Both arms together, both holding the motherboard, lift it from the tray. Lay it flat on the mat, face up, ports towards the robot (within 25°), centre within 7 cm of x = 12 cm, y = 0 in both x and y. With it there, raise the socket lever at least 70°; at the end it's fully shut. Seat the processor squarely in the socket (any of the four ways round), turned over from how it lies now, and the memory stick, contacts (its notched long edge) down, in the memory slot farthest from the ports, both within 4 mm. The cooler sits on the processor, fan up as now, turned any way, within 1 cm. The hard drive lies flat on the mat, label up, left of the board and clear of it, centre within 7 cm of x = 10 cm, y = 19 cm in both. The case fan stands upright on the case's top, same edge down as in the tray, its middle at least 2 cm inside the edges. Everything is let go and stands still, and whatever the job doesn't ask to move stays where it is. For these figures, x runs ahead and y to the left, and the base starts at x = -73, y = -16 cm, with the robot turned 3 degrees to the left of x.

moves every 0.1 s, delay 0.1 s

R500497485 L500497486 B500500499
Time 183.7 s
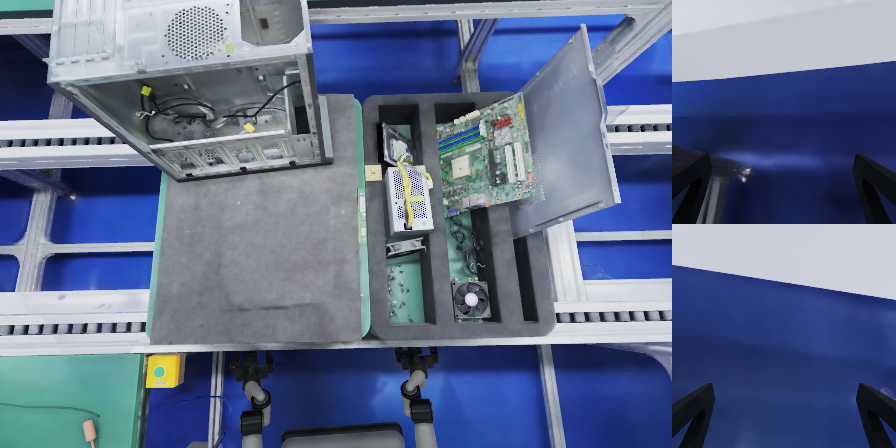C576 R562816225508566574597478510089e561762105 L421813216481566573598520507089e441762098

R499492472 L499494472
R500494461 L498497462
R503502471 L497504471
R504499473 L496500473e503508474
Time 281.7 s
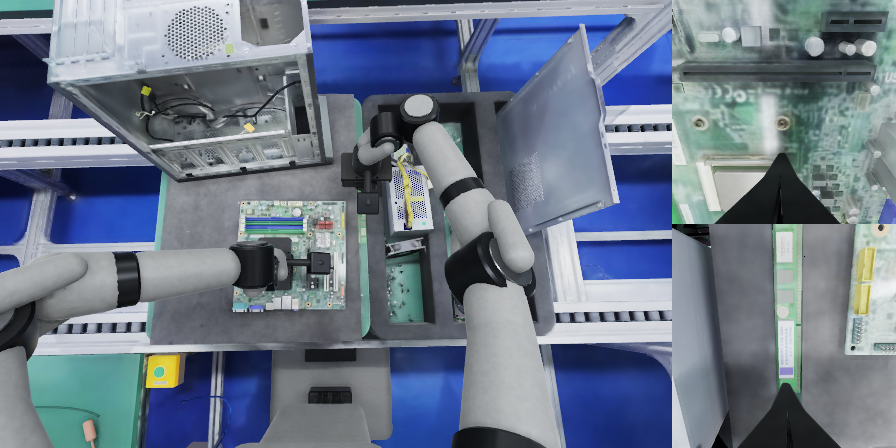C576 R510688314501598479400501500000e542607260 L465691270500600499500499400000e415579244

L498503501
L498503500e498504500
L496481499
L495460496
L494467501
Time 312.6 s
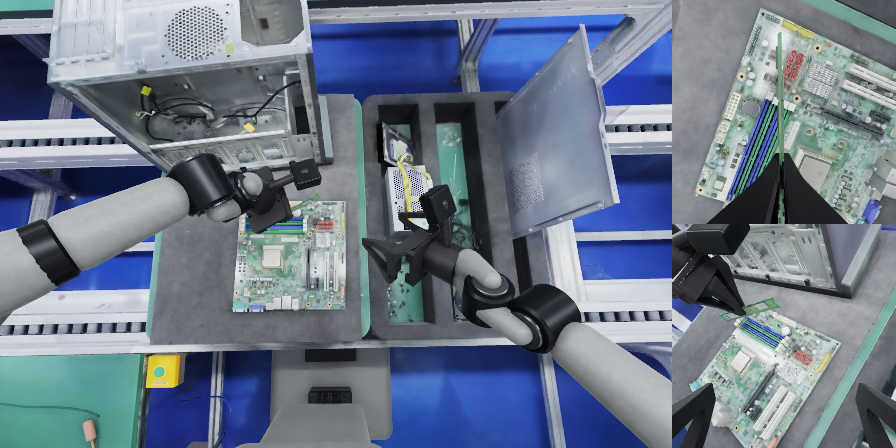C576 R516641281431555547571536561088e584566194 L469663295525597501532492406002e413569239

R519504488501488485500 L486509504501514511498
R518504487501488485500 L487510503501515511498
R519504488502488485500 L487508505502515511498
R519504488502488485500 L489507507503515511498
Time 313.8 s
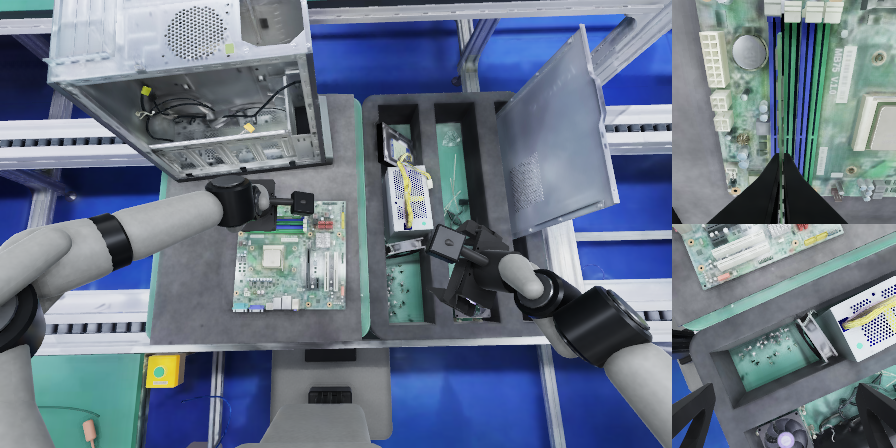C576 R542651267459590513535502594088e582564184 L457684297500600498502498400002e419576246

R517514489494492493500 L502497503
R518515490494492493500 L502497503
R523519486492489491500 L502497503
R518516488494493493500 L501498502
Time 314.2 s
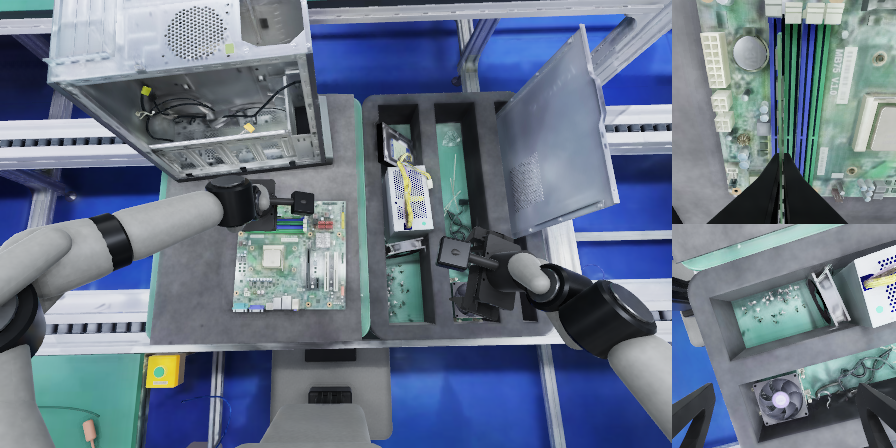C576 R552656264470595501522506597088e582563187 L457684298500600499501499400002e419576246

R517516488494493493500 L500498502
R523520485492489490500 L500498501
R520517487493492493500
R518517487493492493500
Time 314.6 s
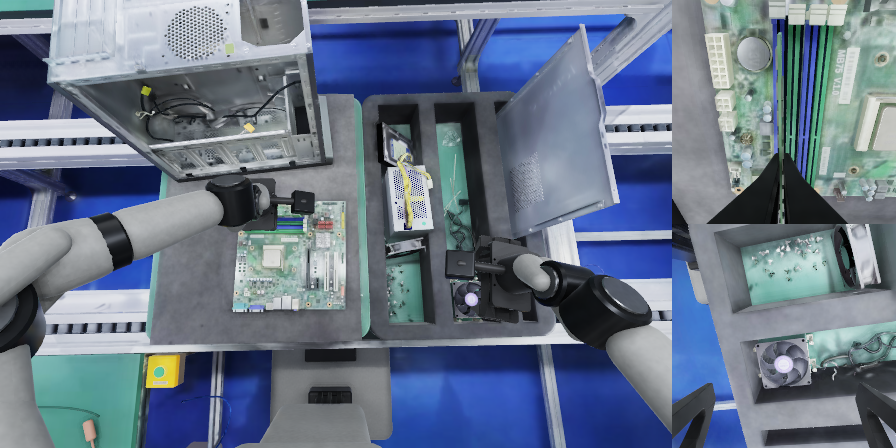C576 R560662260481598491512512599088e582564190 L457683298499600499501499400002e419576246

R523520485492489490500
R518517486493493493500
R514520488494494495500
R517527489494492493500
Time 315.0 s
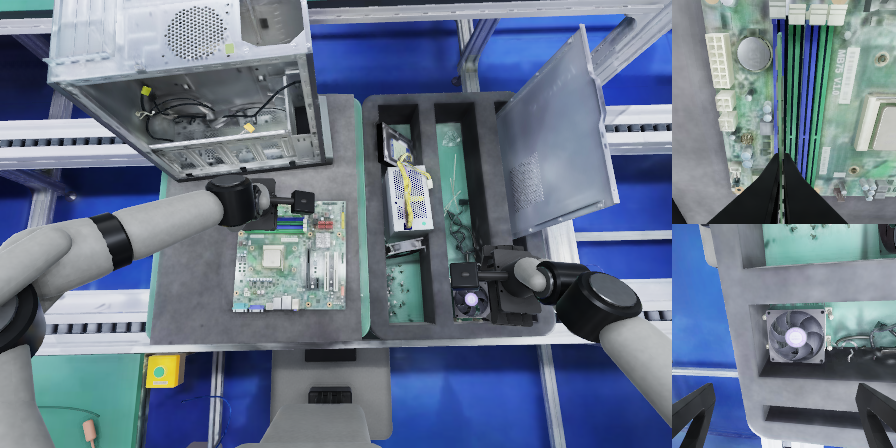C576 R567668257493598482502518598088e582564195 L457683298499600499501499400002e419576246

R516528487494493494500
R507530490496496497500
R504530496
R502530494e505513518
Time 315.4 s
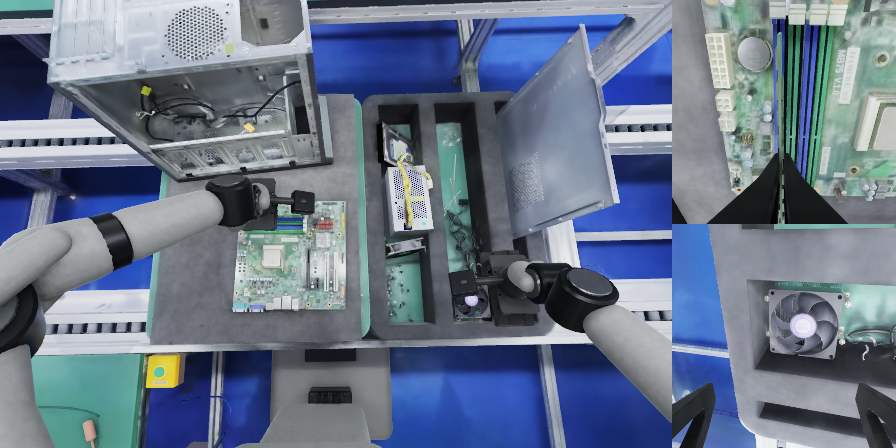C576 R571679255500597478497522597088e583566201 L457683298499600499501499400002e419576246

R502519494e505510508
R501514496
R502514497
R501515498
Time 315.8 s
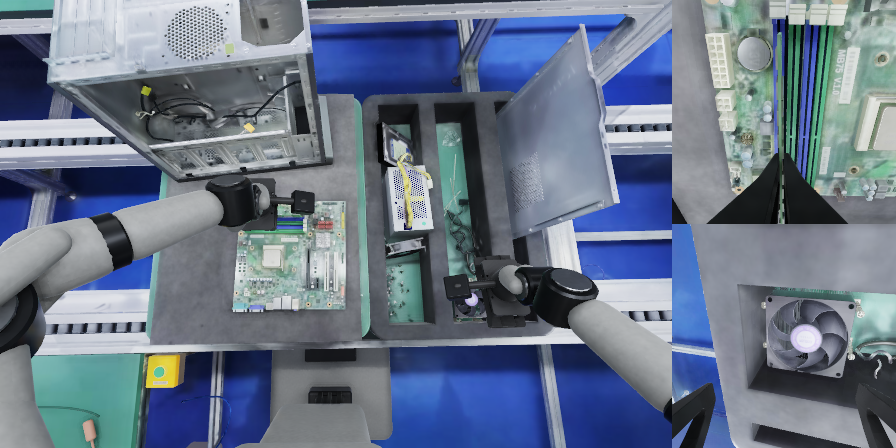C576 R571686254500597476497524597088e584570206 L457683298499600499501499400002e419576246

R502513498
R501510500
R501509500
R502508500
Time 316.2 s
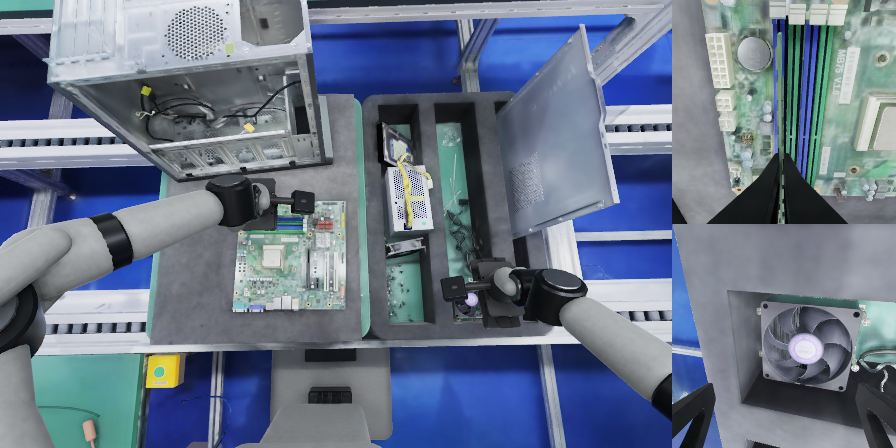C576 R572690254500597476497524597088e584572209 L457683298499600499501499400002e419576246

R502508499
R501508499
R501506499
R501503499
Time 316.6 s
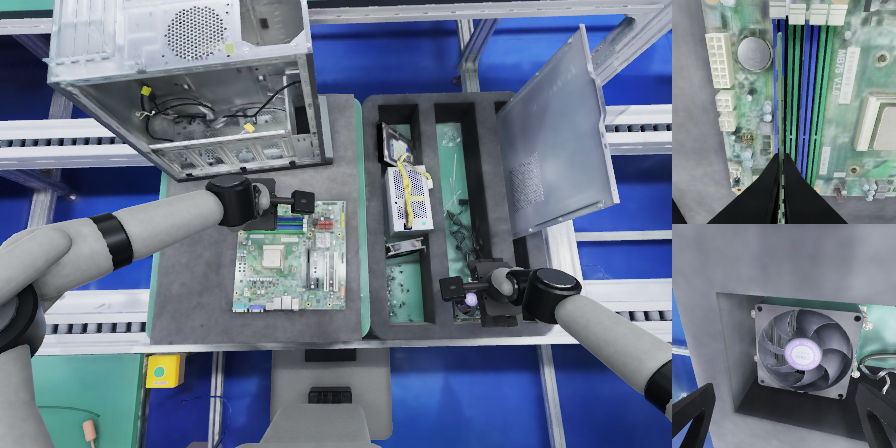C576 R572692254500597476496524597088e584573211 L457683298499600499501499400002e419576246

hold
hold
hold
hold
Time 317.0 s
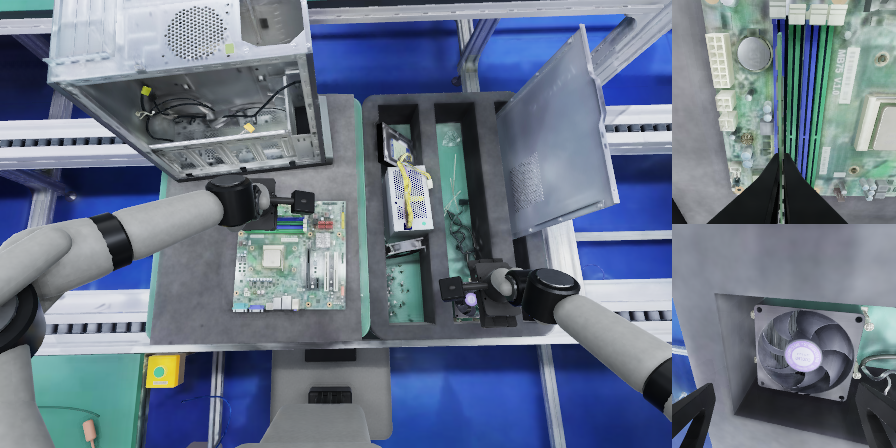C576 R572693254501597476497524597088e584573211 L457683298499600499501499400002e419576246

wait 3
L501502501
L503505502501501499498
L504507501
L503507500
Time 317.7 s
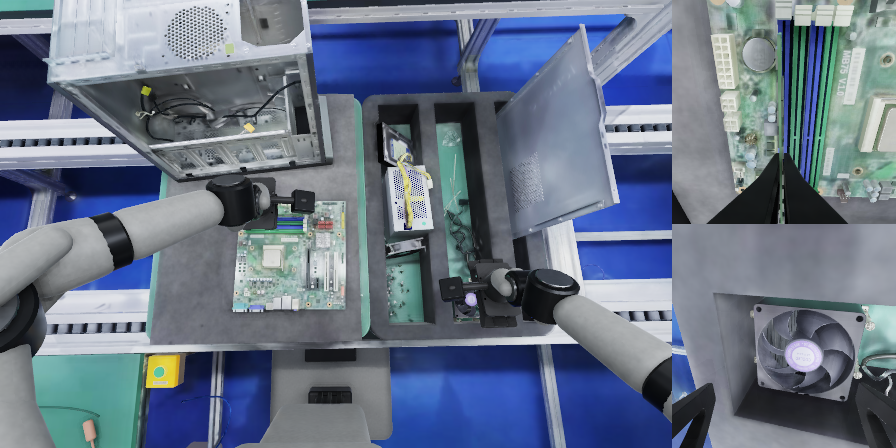C576 R572693254501597476497524597088e584573211 L457684299500600501501501400002e419576246

L502506499
L502504499
L502502500
L502501500
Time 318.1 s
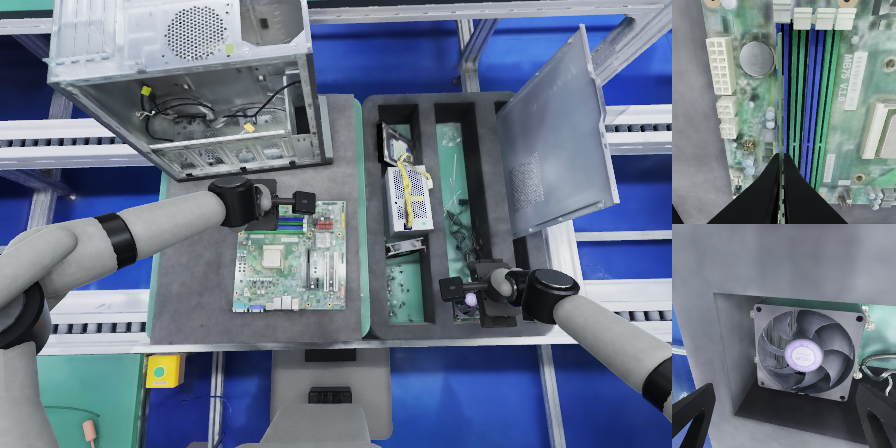C576 R572693254501597476497524597088e584573211 L458685299500600500501500400002e419577247

L502501500
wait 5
L500502500
L501505500
L501506500
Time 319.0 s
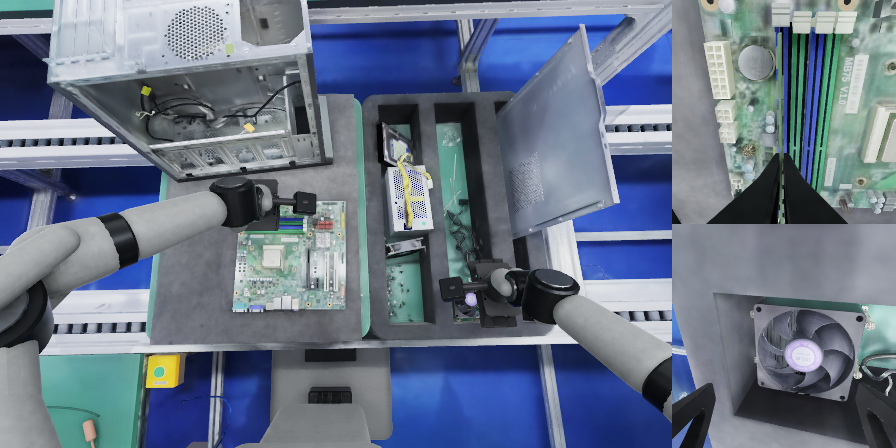C576 R572693254501597476497524597088e584573211 L458686299500600500501500400002e419578247

L501507499
L501504499
hold
hold
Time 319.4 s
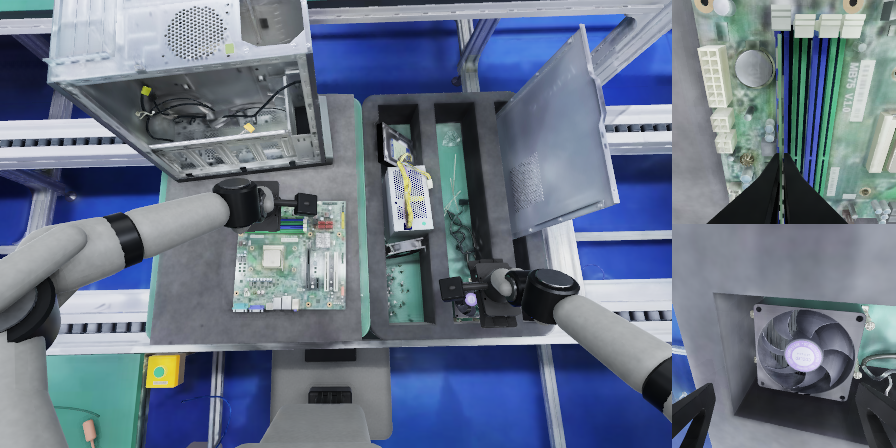C576 R572693254501597476497524597088e584573211 L458688299500600500500500400002e420579248

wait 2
L499502500
L500503499
L500504499
L500505499
L499506499
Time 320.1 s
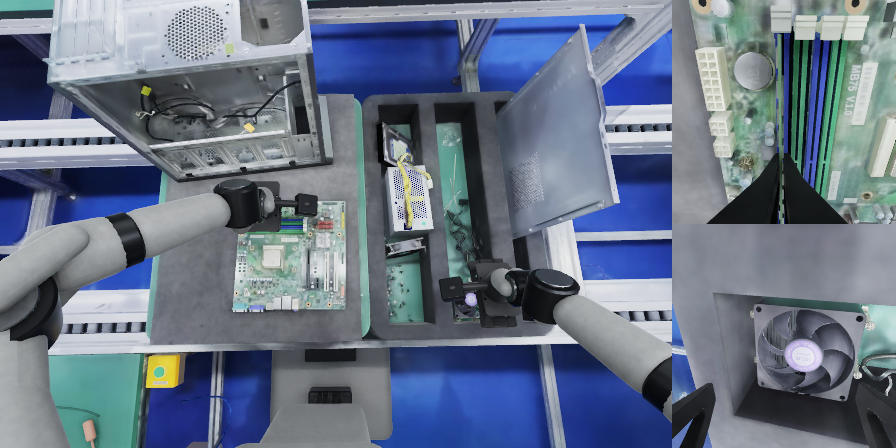C576 R572693254501597476497524597088e584573211 L458689299500600500501500400002e420580248

L500500500
L500500500
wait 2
L500501499
hold
L500502498
L500502498
L500502498
L500502498
L501502498
L501501499
L501501499
L501502498
L500502498
L501502498
L501502498500501500514
L501502498500501500514
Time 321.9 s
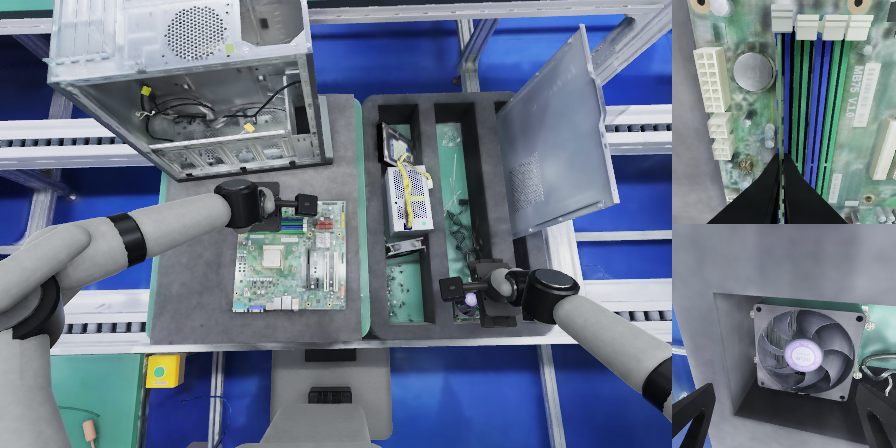C576 R572693254501597476497524597088e584573211 L458690299500600501501501400005e420581248

L501501499500501500510
hold
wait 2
R499507502 L499483500
R498516504499501499500 L498469499
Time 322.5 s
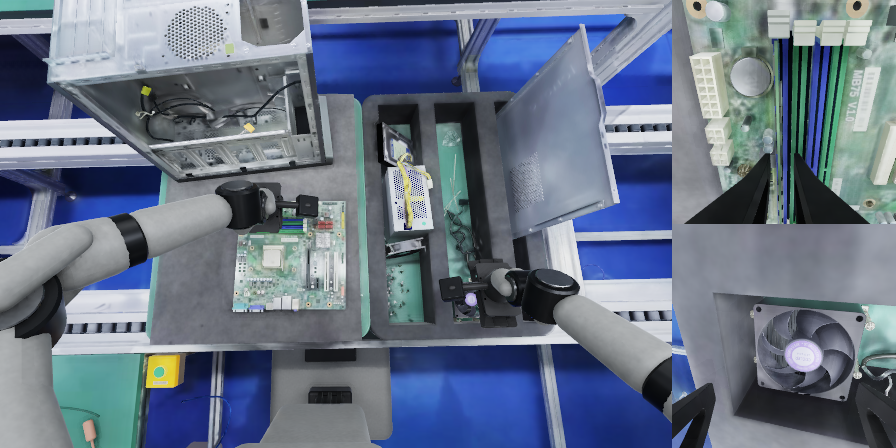C576 R572694254501597477497523597088e584574212 L459689298500600501499501400014e419579247

R497517503 L489465493500497497535
R496514501 L478470486500494495535
R498511501 L474475483500494495521
R499510501 L473478482500494495500
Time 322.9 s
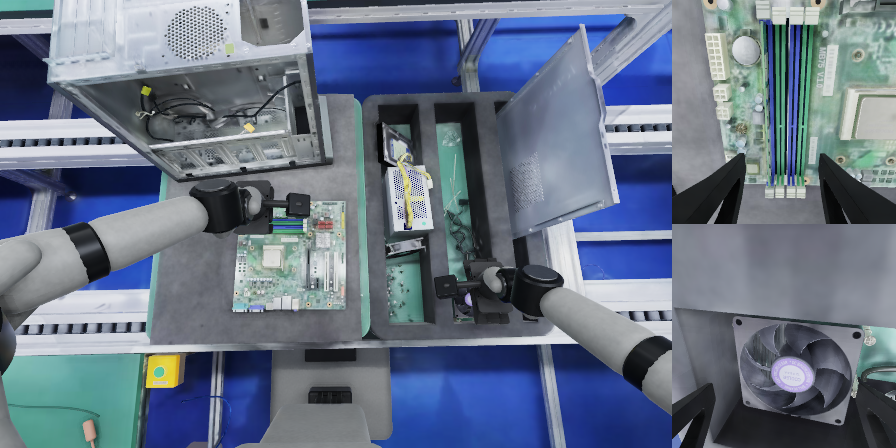C576 R572700255502597475498525597088e584578217 L454677294505600501502501400049e413571239

R499509501 L474480480501494494500
R499508501 L471481479501493494500
R499505501 L479486486500495496500
R498502501 L481485487500495496500
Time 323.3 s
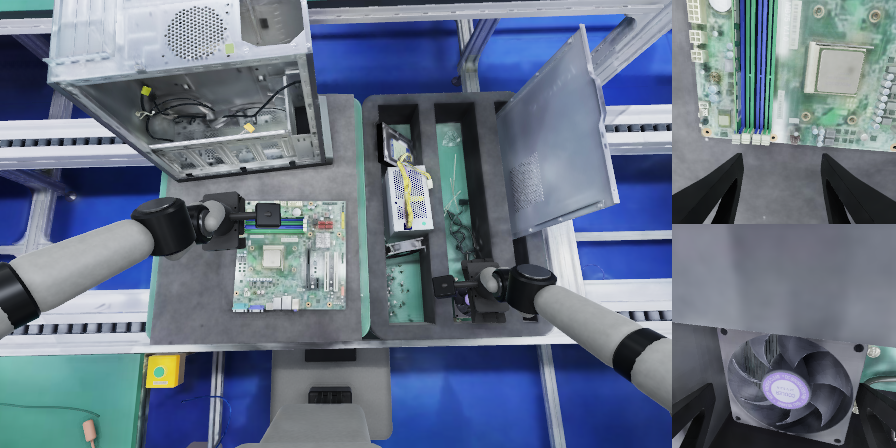C576 R572704255502597475498525597088e584580219 L444671287512599504510503400049e405565226

R498499501 L480483480500495494500
L472482476499493493500e479492455
L479487484499494496500
L481486485500496496500
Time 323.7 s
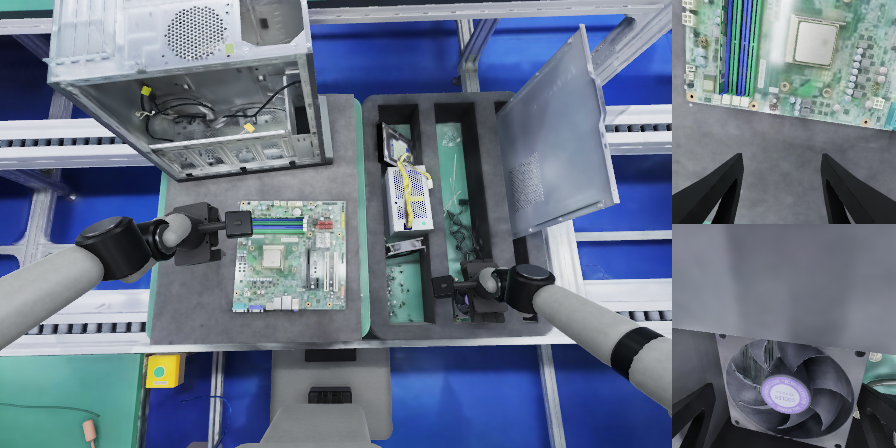C576 R572704255502597475498525597088e584580219 L437665280520598504517501401049e399562213

L480483481500496494500
L472482479500494494500
L479487485501495496500
L486488487501497497500
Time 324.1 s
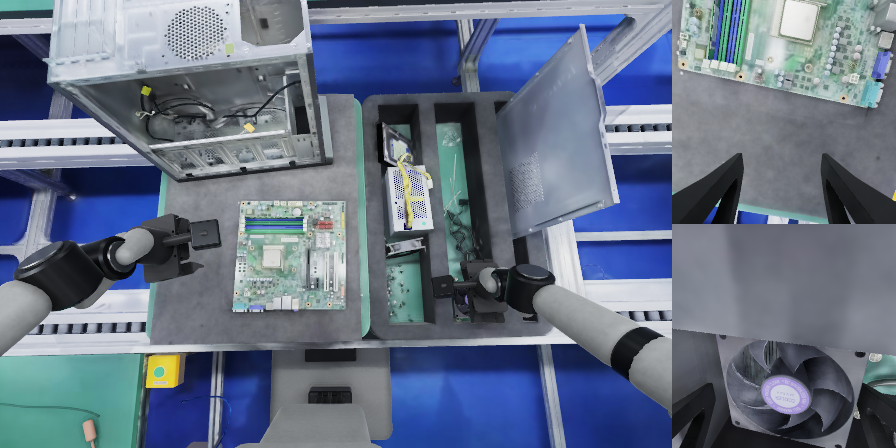C576 R572704255502597475498525597088e584580219 L429659273526596507522501402049e396561200

L488489487500498497500
L487490488500497497500
L489492490500497497500
L493493491500498497500
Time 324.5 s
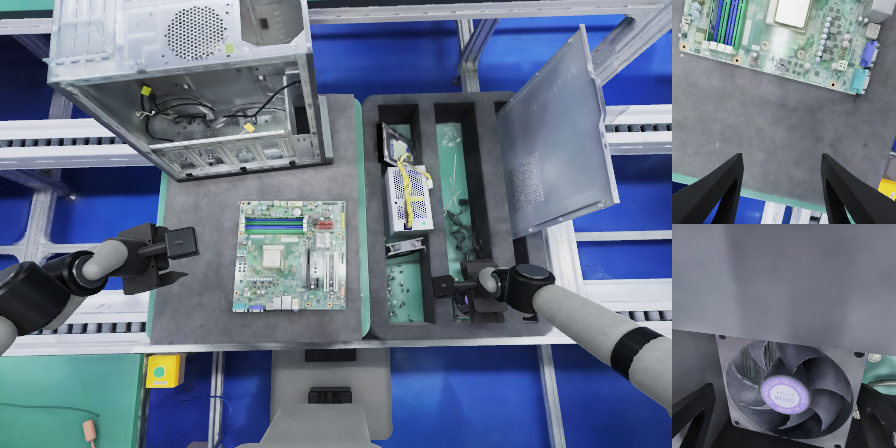C576 R572704255502597475498525597088e583580219 L425656269530595508524501403049e395561191

L494494493
L495495493499499498500
L495496493
L495496493500498499500
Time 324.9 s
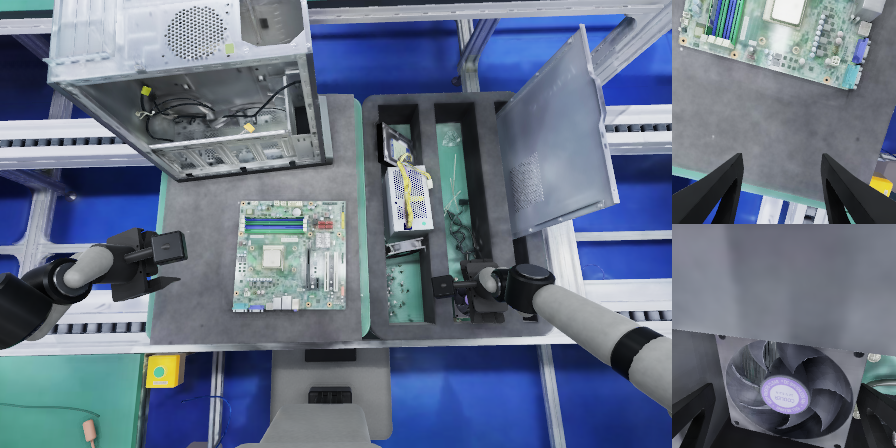C576 R572704255502597475498525597088e583580219 L423654267532594508525500403049e395562186

L494496494500498499500
L496497495
L498498497
L499499497
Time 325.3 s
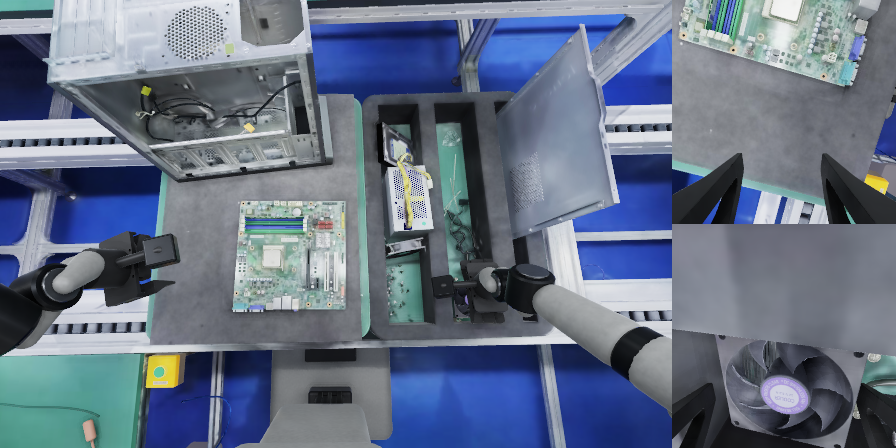C576 R572704255502597475498525597088e583580219 L421653266532594509527500404049e395562184

L499499498
L499499497
L499500497
L500500498
hold
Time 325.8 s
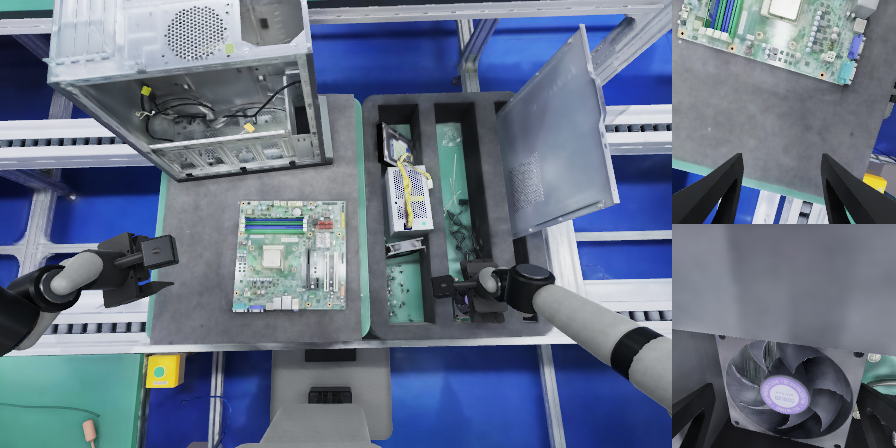C576 R572704255502597475498525597088e583580219 L421653266533594509527500404049e395562183

hold
R500503500
R500507501
R500509500501501501500
R501509499
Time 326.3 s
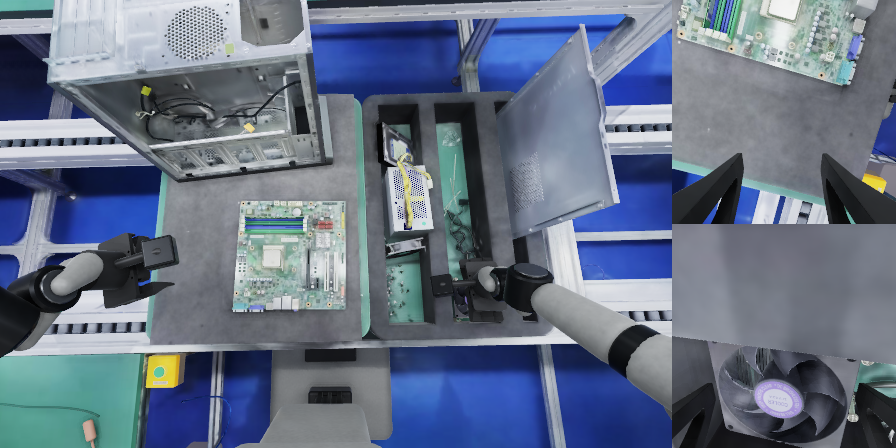C576 R571705256501597476499524597089e584581220 L421653266533594509527500404049e395562183

R501507498
R500505500507499500500
R500504502514499500500
R500503505518498500492
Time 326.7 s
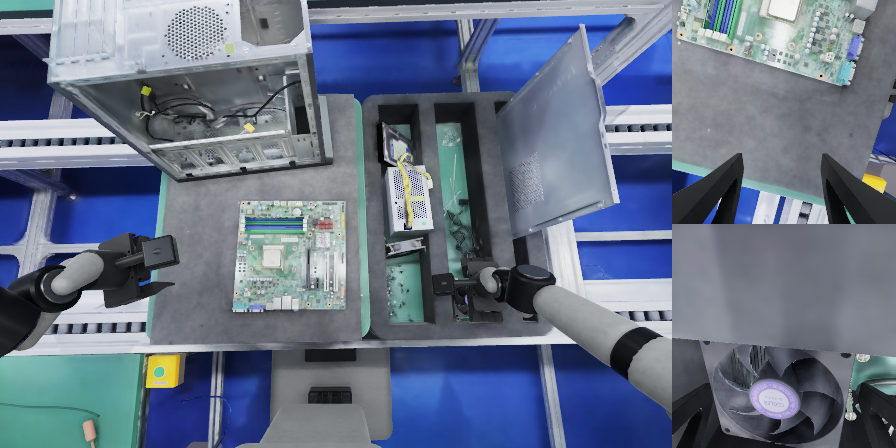C576 R572704256500599484501516599091e584581219 L422653266533594509527500404049e395562183

R500500500500500500500
R500500500500500500500 B500500500
R499502498503500500508
R501501495502500500508
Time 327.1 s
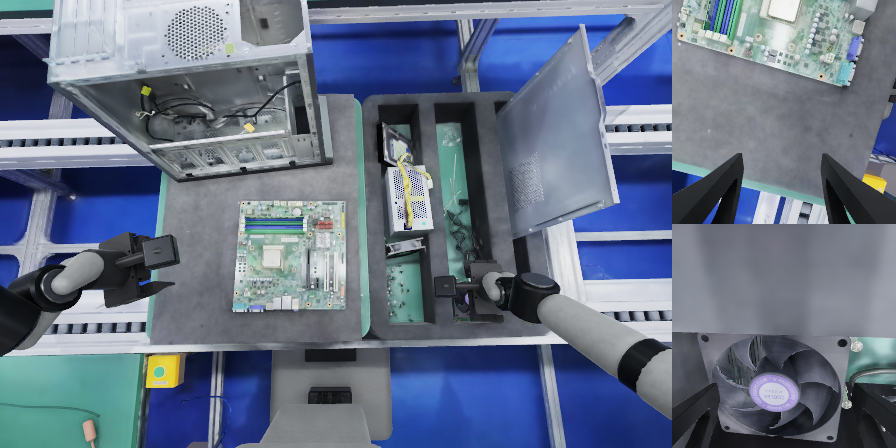C576 R572703258500599490502510599085e585579216 L422653266533594509527500404049e395562183

R500502493499499500505
R500502493
R500502494
R500502494
R498501493496497500500
R497500493494495499500
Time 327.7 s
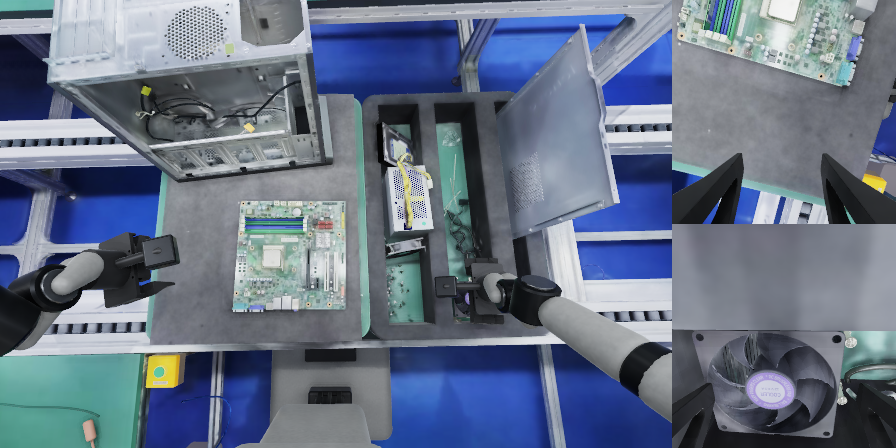C576 R573704256501599488501512599089e585579216 L422653266533594509527500404049e395562183

R497501493492496500500
R497502497491498500500
R497504496491499501500
R498503497495500501500
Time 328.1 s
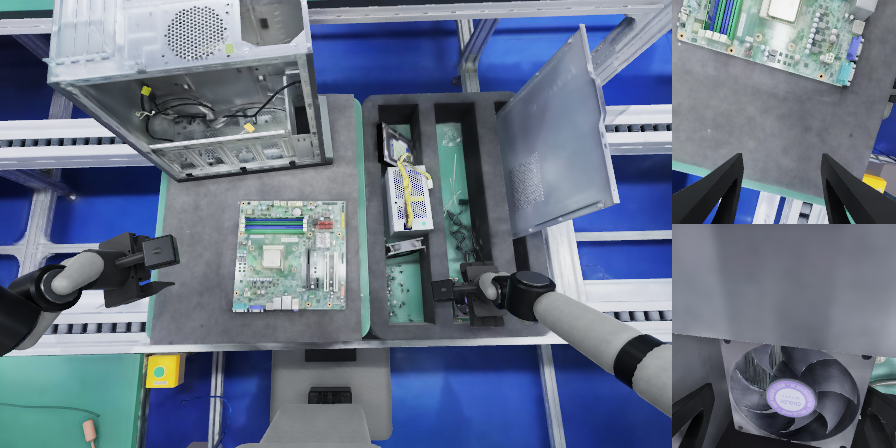C576 R571704254502597477497523597089e584580218 L422653266533594509527500404049e395562183

R498502498
R499501498
R499502498
R498501498
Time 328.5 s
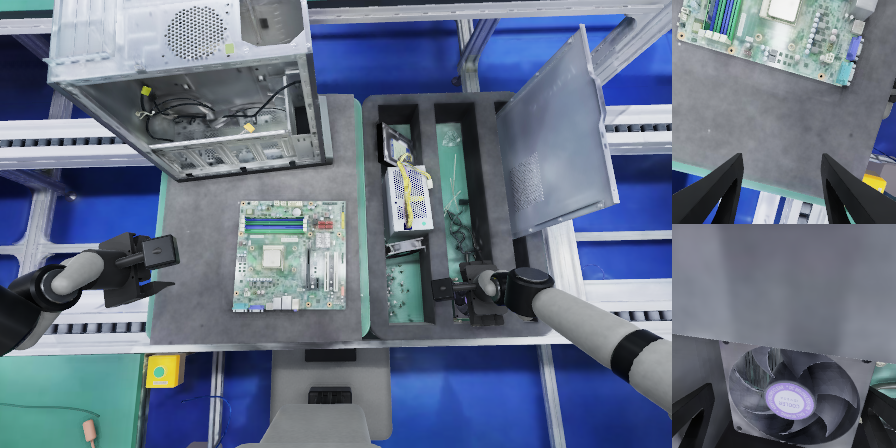C576 R571704254501597476497524597089e584580219 L422653266533594509527500404049e395562183

R498501498
R498501499
R499501499
hold
hold
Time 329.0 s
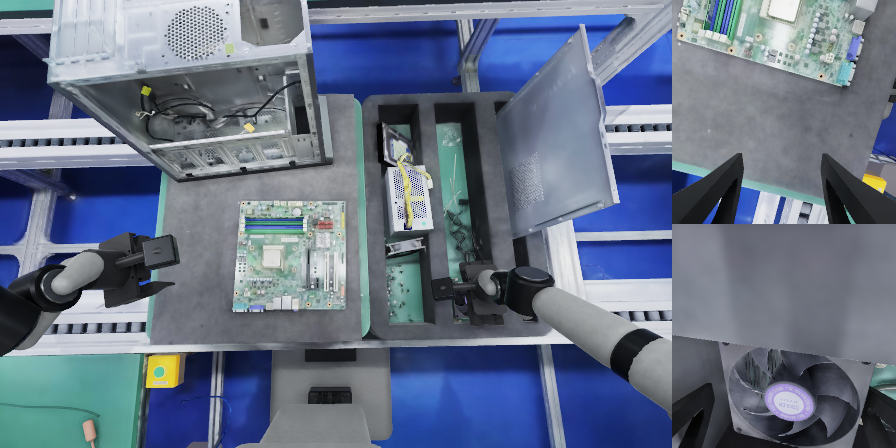C576 R571705254501597475497525597089e584581219 L422653266533594509527500404049e395562183

hold
R499502500
R499504500
R500506500
R501506501
R502506501
R502505501
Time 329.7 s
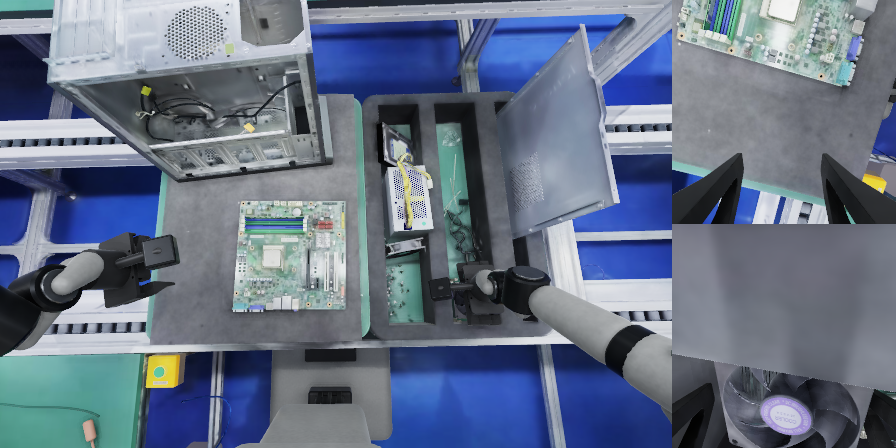C576 R570707254500597475497525597089e584582221 L422653266533594509527500404049e395562183

R502503501
R503502501
R503501501
R503501501
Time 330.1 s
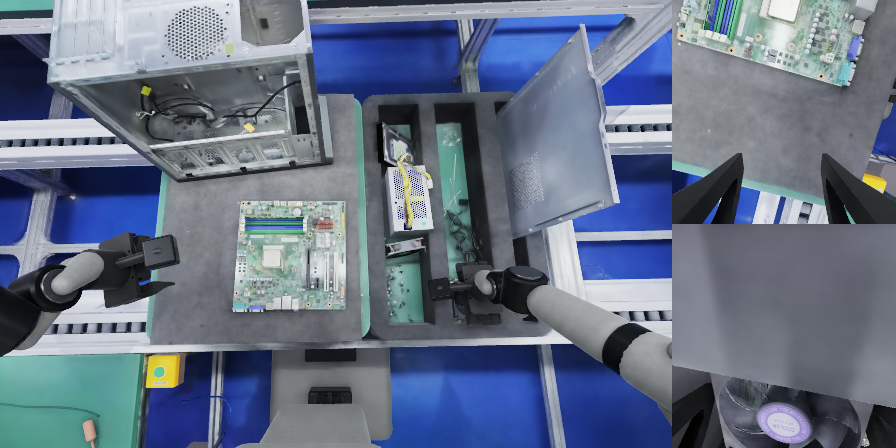C576 R570708254500597475497525597089e584583221 L422653266533594509527500404049e395562183

R503500501
R503500501
R502500501
R502500501
R504500503505500499500
R506499505509500498500
R505497504510500499496
R502496505512500499500
R500495507513500500495
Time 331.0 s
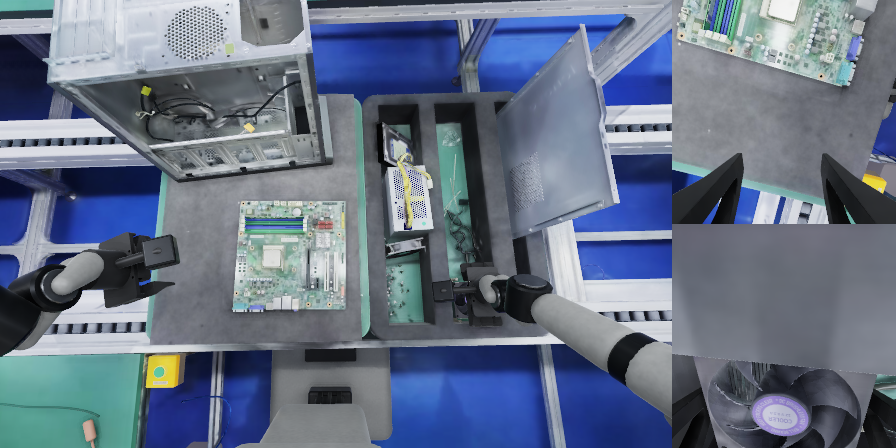C576 R573708255501599488498512599086e585582218 L422653266533594509527500404049e395562183

R501493507513500500500
R501494506509499500500
R500496504504499499500
R500498503
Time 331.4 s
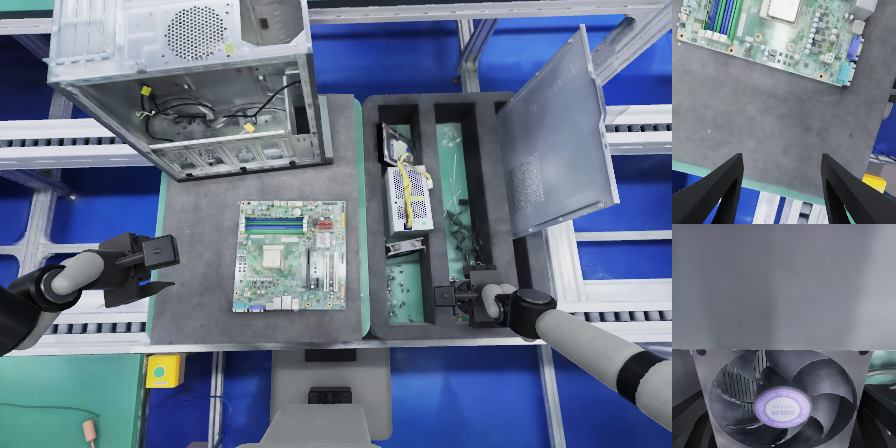C576 R573707256501600500498501600084e585580215 L422653266533594509527500404049e395562183

R499498503
R500498503
R500498502
R499498502
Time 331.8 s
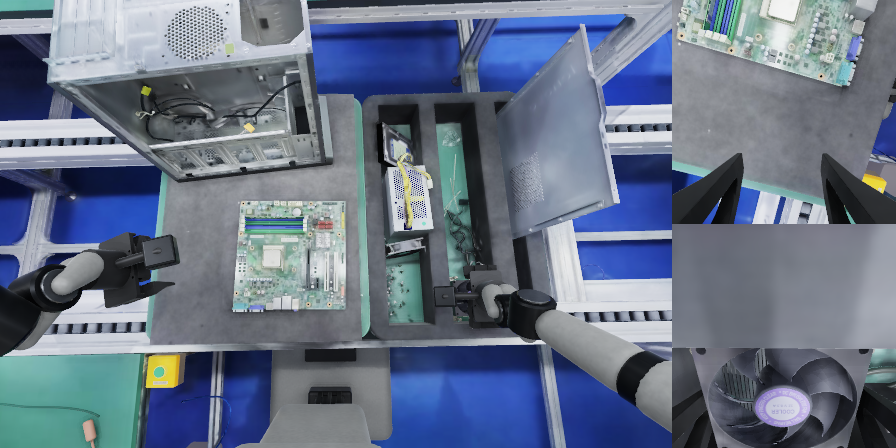C576 R573707256502600500497500600084e585580215 L422653266533594509527500404049e395562183

R499498502
R500499502
hold
hold
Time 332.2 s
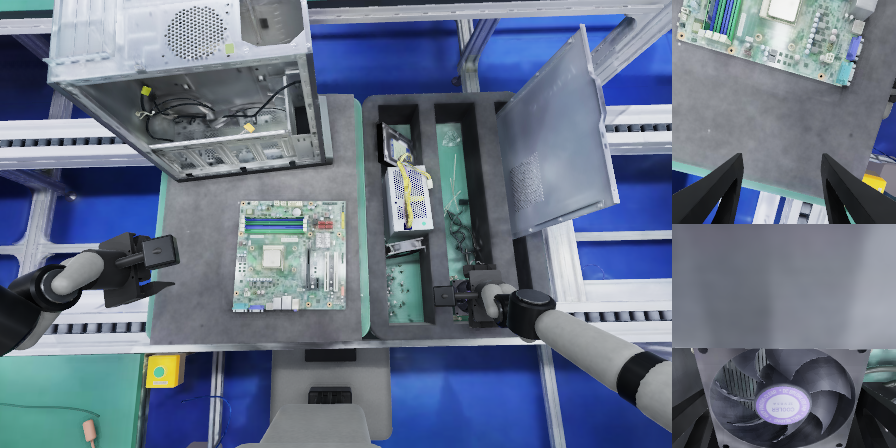C576 R573706257502600500497500600084e585580215 L422653266533594509527500404049e395562183

hold
R500500501500500500460
R500500500500500500460
R500500500499500500460
R500500500500500500460
